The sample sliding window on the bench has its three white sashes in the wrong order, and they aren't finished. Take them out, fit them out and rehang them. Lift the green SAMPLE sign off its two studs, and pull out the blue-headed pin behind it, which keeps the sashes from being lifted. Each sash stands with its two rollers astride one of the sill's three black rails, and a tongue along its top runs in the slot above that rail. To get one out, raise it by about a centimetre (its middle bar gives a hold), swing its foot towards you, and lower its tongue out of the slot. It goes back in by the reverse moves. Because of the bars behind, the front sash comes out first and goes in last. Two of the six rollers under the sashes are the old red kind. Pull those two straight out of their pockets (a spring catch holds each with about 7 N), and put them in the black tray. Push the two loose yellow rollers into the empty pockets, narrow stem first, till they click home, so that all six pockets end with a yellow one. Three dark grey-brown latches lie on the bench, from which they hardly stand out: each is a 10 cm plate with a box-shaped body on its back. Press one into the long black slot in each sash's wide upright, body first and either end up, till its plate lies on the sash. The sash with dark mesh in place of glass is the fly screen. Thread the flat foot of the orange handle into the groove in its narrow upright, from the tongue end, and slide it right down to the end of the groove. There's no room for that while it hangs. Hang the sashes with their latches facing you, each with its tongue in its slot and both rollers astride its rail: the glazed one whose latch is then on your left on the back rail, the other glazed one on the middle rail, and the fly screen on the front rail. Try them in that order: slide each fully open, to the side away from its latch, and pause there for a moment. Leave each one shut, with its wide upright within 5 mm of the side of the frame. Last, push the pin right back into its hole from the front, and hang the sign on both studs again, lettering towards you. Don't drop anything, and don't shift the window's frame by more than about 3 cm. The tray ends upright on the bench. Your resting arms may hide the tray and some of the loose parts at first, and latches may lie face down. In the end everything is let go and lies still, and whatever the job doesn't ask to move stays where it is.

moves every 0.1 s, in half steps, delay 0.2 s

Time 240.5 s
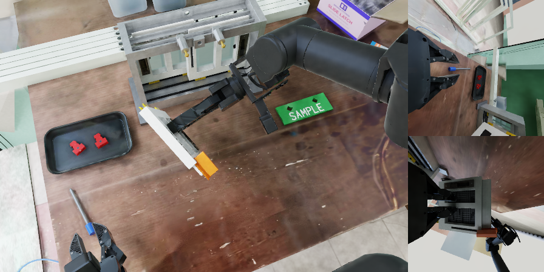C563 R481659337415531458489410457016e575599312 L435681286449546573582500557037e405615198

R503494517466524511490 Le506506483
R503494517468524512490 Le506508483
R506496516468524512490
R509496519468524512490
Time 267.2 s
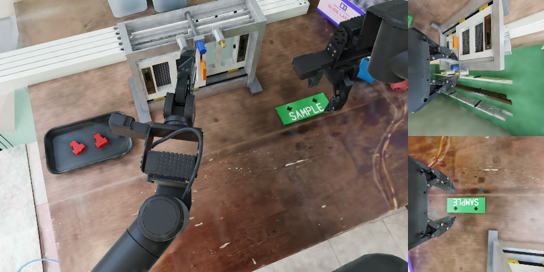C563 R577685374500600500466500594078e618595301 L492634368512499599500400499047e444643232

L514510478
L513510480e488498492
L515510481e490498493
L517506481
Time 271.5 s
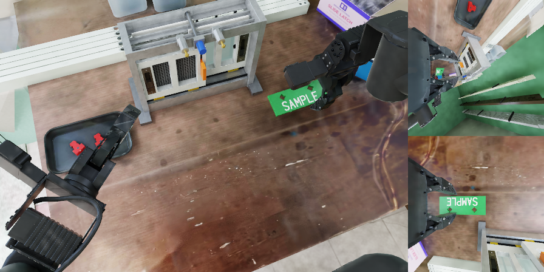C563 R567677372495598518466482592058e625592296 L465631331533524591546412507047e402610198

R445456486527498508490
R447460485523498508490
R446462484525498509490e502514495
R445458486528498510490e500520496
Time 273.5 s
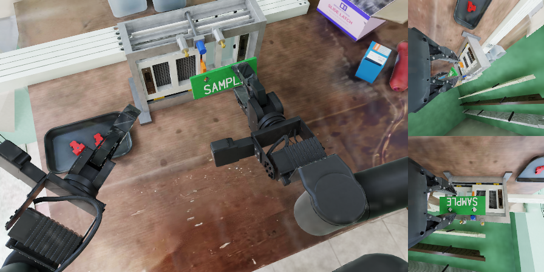C563 R517644364469529590487404526058e609619295 L465631331533524591546412507047e402610198

R474496508519504511490e474558464
R485502504510502507490e486544467
R493504506506502505490
R490496507511502505490
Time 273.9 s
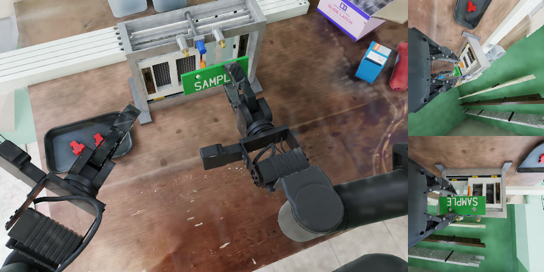C563 R512643365468515594493401513058e604627290 L465631331533524591546412507047e402610198

R484492506514502508490
R484494506512502508490e482538468
R486496507512502508490e482536466
R495502506508502506490
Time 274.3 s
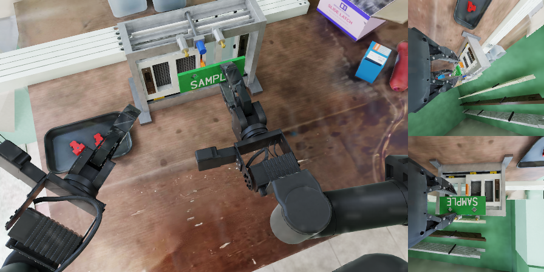C563 R510642366469506595497400505058e602632286 L465631331533524591546412507047e402610198

R498502505
R500496504
R498494504
R499494502
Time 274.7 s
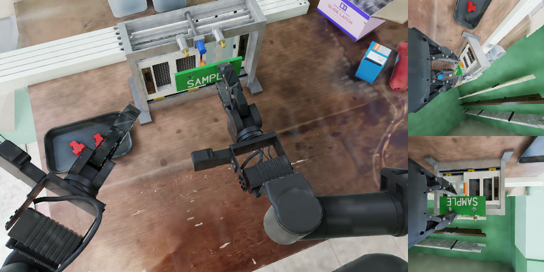C563 R509643367469501595500400500058e600636282 L465631331533524591546412507047e402610198

R499494502
R499496502
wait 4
R498472504501502498490
R497446507
R491448516
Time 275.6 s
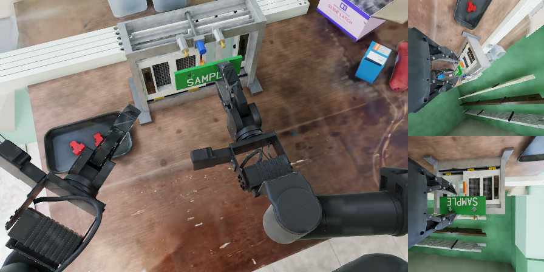C563 R509642367470501595500400501058e600636283 L465631331533524591546412507047e402610198

R493472521502502501490e489504500
R499492517e492514488
R500502515
R498506514
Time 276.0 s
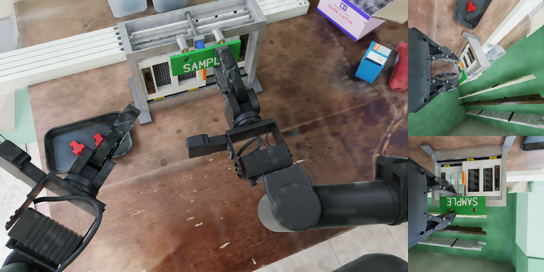C563 R507633370471499596500400499058e598634286 L465631331533524591546412507047e402610198

R497502512
R497500512
R496500514e497510488
R497500512e496512485
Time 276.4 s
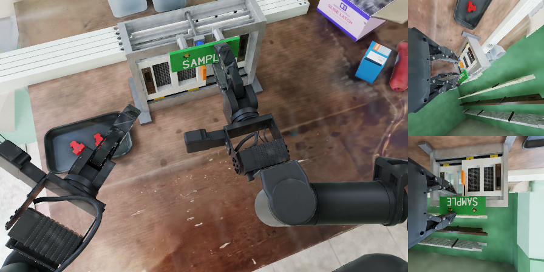C563 R507634373471500596500400500058e597635285 L465631331533524591546412507047e402610198

R502510505
R503512503
R504510502
R504510502
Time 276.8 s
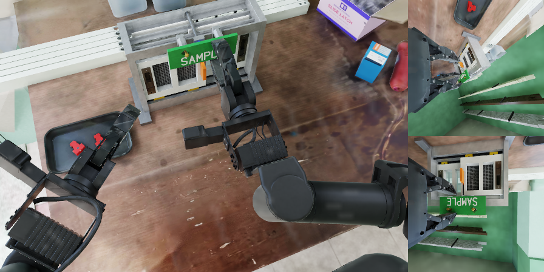C563 R506633374471499596500400499058e596637284 L465631331533524591546412507047e402610198

R504508502
R504506502
R503506503
R501506503
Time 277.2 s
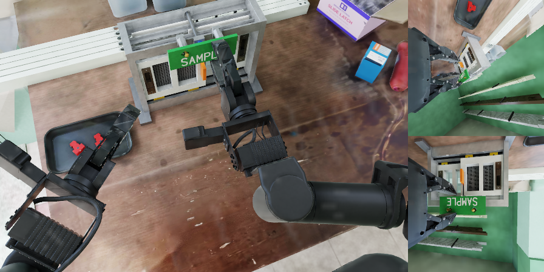C563 R506634374471499596500400499058e596637284 L465631331533524591546412507047e402610198

R502504501
R502504501
R502506501
R502506501
R502504501
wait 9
R502502501500500500521
R499502502500500500521
R499498502500500500520
R496494498502498501509
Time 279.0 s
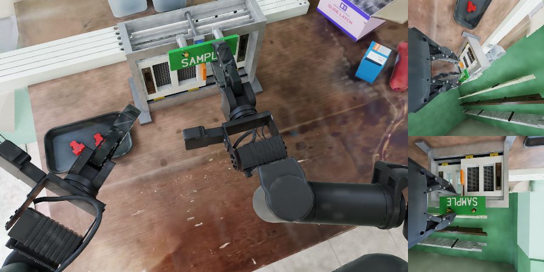C563 R506635374471500596500400500064e596637283 L465631331533524591546412507047e402610198

R506494468
R516496439
R516504430e521518463
R508506453e512520464
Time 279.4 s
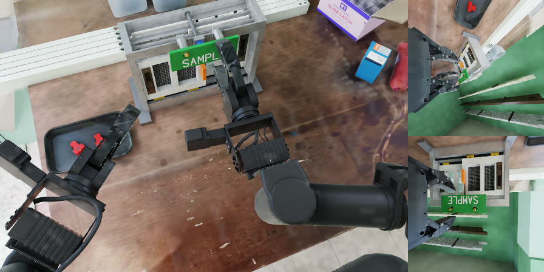C563 R508634371472499596500400499078e597637282 L465631331533524591546412507047e402610198

R510508463
R508500462
R507502464
R507504470e508516468
